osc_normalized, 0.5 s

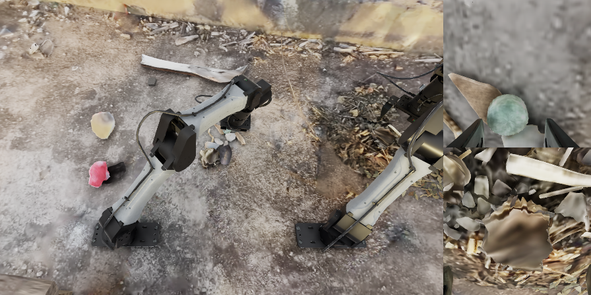R 328 -557 104, -7 8 -99, -71 -70 0, 98. L 371 -12 32, 17 23 -96, -1 -97 -24, 45. Camera -70 0 733, 46 2 -89, 1 -100 -2

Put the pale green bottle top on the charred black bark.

[-0.002, 0.001, 0.078, -0.013, -0.017, 0.000, -1.00, 0.002, 0.001, -0.004, 0.006, 0.002, 0.002, 0.40]
